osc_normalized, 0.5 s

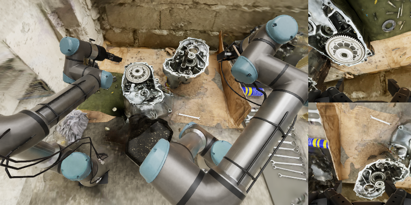R 372 -387 405, 46 1 -89, 1 100 1, 88. L 570 164 271, 49 -44 -75, 59 80 -9, 88. Camera -135 -19 986, 48 -2 -88, -7 -100 -2

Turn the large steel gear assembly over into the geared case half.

[0.000, 0.000, 0.000, 0.000, 0.000, 0.000, -1.00, -0.017, -0.390, -0.426, -0.095, -0.167, -0.350, -1.00]
